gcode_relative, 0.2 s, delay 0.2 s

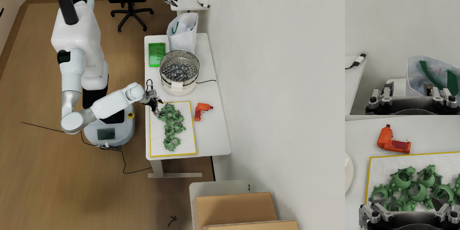R 456 -345 192, 50 7 -86, -4 -99 -10, 91. L 611 436 403, 78 -1 -62, -5 -100 -4, 56. Camera 469 -1011 1415, 4 45 -89, 100 -8 0

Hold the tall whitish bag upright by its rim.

T1 G91 G1 X-19.7 Y-9.1 Z0.8 A-3.8 B5.1 C-1.9 S90.6
T2 G91 G1 X12.4 Y-4.1 Z-5.9 A-0.2 B0.6 C0.1 S54.6
